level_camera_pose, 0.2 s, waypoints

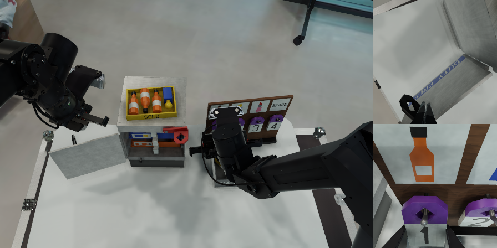R 92 667 436, -11 55 83, 99 0 13, 33. L -222 561 388, 8 97 22, 93 0 -36, 0. Camera 780, 1 82 58, 100 -1 0
R523667359489555583599500513033 L444640347508597522593500464000

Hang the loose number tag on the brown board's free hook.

R523666361489545589599500512000
